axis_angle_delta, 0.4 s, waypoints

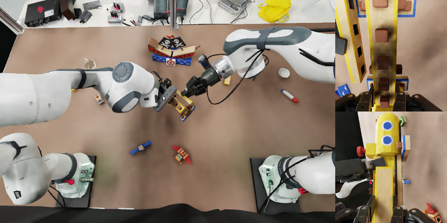R 328 -51 238, -42 80 -43, -2 -49 -87, 31. L 345 41 202, 20 -33 -92, -68 63 -37, 32. Camera 10 0 946, 31 4 -95, 1 -100 -4

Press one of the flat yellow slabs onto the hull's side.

right position: -0.4 0.2 -0.8; rotation: -0.06 -1.00 0.02 1.9; gripper: 0.0
left position: 0.0 0.0 0.0; gripper: 0.0
